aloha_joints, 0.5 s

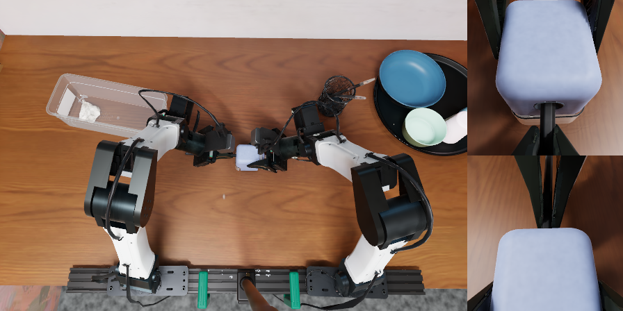R joints 18 110 57 -12 -52 -59, 324 -13 60, 2 83 -56, 100 -4 -2, 57. L joints -11 115 65 -32 52 77, 327 54 51, -6 -78 -62, -100 6 3, 8. Camera 32 43 895, 33 0 -94, 1 -100 1
[-0.198, 2.011, 1.126, -0.563, 0.908, 1.340, 0.08, 0.314, 1.918, 0.987, -0.217, -0.903, -1.023, 0.61]

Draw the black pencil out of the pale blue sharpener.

[-0.177, 2.012, 1.139, -0.592, 0.910, 1.376, 0.00, 0.314, 1.918, 0.987, -0.217, -0.903, -1.023, 0.17]
